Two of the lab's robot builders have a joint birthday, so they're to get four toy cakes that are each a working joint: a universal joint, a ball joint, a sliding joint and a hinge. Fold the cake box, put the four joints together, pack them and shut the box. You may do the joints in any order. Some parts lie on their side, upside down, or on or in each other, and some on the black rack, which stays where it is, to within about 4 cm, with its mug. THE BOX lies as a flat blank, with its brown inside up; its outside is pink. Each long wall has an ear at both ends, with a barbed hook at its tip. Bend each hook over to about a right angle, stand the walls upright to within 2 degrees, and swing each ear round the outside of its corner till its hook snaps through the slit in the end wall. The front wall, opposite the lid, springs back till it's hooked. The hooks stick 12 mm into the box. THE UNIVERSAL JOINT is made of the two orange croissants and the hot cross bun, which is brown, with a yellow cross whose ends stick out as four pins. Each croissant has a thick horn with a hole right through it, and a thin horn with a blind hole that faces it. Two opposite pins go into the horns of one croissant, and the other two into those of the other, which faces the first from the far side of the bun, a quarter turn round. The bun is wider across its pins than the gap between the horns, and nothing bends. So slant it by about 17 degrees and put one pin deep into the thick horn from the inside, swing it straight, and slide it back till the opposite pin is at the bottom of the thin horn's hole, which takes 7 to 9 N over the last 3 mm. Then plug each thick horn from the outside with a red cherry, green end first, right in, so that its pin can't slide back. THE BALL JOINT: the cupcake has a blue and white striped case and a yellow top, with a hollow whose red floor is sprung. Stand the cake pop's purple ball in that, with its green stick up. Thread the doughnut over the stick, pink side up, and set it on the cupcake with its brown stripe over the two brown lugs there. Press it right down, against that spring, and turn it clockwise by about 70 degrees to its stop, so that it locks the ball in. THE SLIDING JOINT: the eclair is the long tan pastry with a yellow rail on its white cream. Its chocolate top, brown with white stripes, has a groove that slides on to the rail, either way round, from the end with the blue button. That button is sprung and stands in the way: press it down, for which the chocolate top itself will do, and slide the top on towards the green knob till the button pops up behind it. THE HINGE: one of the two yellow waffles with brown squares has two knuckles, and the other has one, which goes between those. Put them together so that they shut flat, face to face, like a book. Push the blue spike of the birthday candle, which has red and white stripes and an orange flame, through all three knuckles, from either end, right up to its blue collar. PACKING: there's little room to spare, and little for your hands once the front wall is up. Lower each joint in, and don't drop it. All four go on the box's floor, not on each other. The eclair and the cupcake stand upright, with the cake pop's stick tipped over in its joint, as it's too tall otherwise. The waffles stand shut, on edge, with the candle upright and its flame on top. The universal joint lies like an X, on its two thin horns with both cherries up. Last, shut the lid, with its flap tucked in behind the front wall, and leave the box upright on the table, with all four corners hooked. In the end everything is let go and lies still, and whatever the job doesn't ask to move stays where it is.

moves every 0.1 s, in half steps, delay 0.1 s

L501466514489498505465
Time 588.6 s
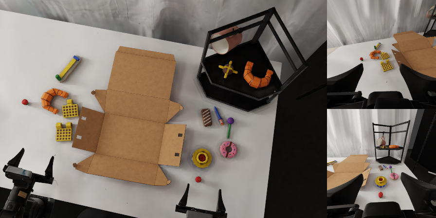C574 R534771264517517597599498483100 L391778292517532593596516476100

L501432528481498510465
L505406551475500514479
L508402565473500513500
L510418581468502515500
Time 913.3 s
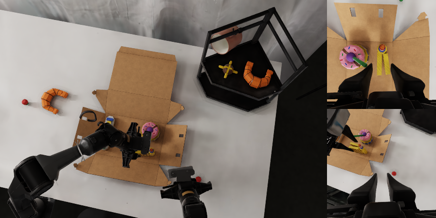C574 R517780271493588547599499517026 L478804299535594495484500401051

R497490508508500503500 L498502496
R497490508506500503500 L498502496
R495488508506500503500 L498502498
R497488508506500503500 L498502498
R497488508506500503500
R497488508506500503500 L498502498
R497488508506500503500 L498502498
R497488508506500501500 L498502496
R497488508506500501500
R497488508506500503500
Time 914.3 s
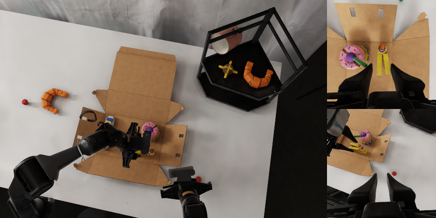C574 R517780271493588547599500516026 L478804299535594495484500401051

R497488508506500503500
R497488508506498501500
R497488508506498501500
R497488508506498501500
R495488508506498501500
R497488508506500501500
R497488508506500503500
R497488508506500501500
R497488508506498501500
R495488508506498503500
R497488508506498501500
R497488508506498501500 L500500500500500502468
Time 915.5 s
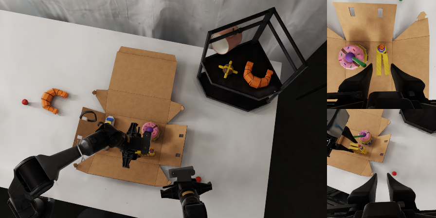C574 R517780271493588547599500516026 L478804299535594494484500401051

R497488508506500501500 L500500500500500502468
R497488508506500501500 L500500502500500500482
R497488508506500503500
R497488508506498501500 L502500504
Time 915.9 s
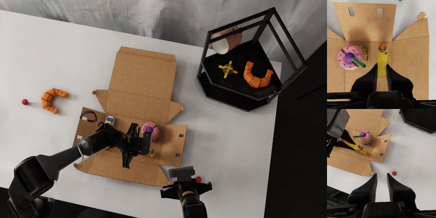C574 R517780271493588547599500515026 L478805299534594494483500401023

R497488508506498501500
R497488508506498501500 L500500504502500500506
R495488508506498501500
R495488508506498501500
R497488508506498501500
R497488508506498501500
R497488508506498501500
R497488508506498501500
R497488508506498501500
R497488508506498501500
R497488508506498501500
R497488508506498501500
R497490506506498501500
R497490506506500503500
R497492506
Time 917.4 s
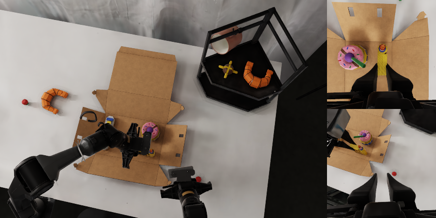C574 R517779271493588548599499516027 L478805299534594494483500401022

R498494504
R500494504
R500494504
R500494504
R500494502
R500494504
R500494504
R500494504
R500494504
R500494504
R500496502
hold
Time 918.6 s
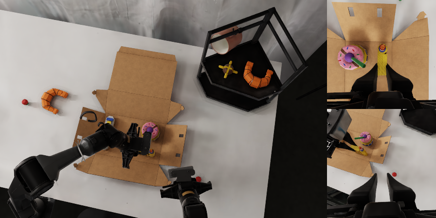C574 R517779271492587549599500516027 L478805299534594494483500401022

hold
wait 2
L502500500500500500518
L502500500500500500518
L502500500500500500511
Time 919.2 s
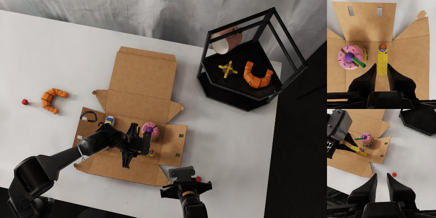C574 R517778272492587549599500516027 L477805299533594495483501402039

L502498498
L504496498
L504498498
L492470499
L482442502
L471420529503490492500
L466406557507480487500
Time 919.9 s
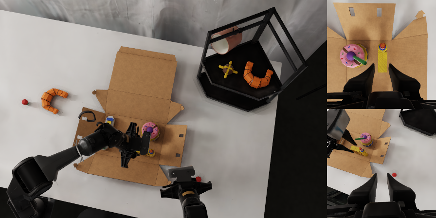C574 R517778272492587549599500516027 L475800300533594495483501401040

L461426575510474485500
L456446576507470487500
L453462572507470489500
L467474549505478490500
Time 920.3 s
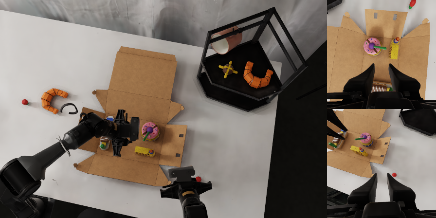C574 R517778272492587549599500516027 L468791313539592505498507400040

L463480547503478490500
L455482550503474490500
L446480555503470490500
L460482542503478492500
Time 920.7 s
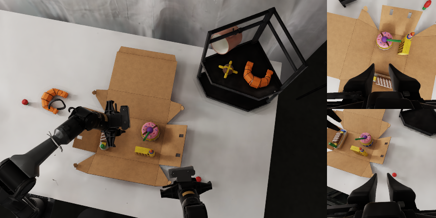C574 R517778272492587549599500516027 L460790321540591512511509401040

L456482540503476490527
L448484543503474490526
L439484548505470490514
L454484540505476492500
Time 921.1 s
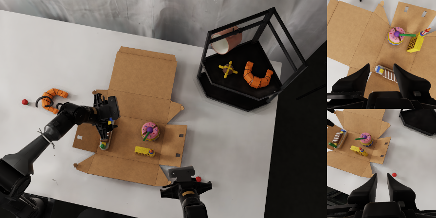C574 R517778272492587549599500516027 L451789329540590519524510404066

L452486536505476492500
L444486537503474492500
L432486542503470490500
L449486533503476492500
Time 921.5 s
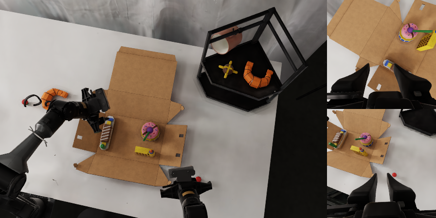C574 R517778272492587549599500516027 L441788335539589526537511408066

L447488529505476492500
L439488528505472492500
L427488531505468492500
L445488527505474492500
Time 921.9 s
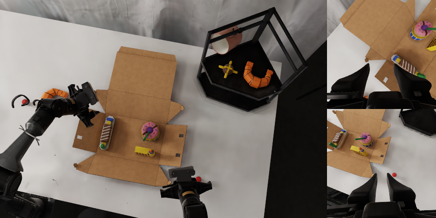C574 R517778272492587549599500516027 L431788340536587533549512414066

L443488525505476492500
L436490522505472492500
L423490525505470492500
L442490518507476495500
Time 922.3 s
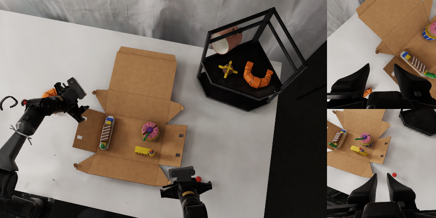C574 R517778272492587549599500516027 L420788344532586539561513422066

L440492516507476495500
L432492516505472494500
L420494516505468494500
L439492512505476494500
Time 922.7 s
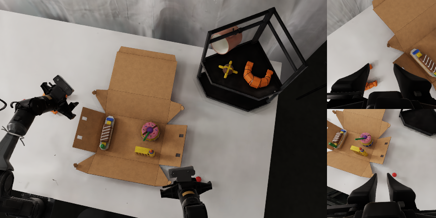C574 R517778272492587549599500516027 L409789347527586544571513431066

L439494508505476494500
L433496506505472494500
L419500506504468496500
L439496506504476496500
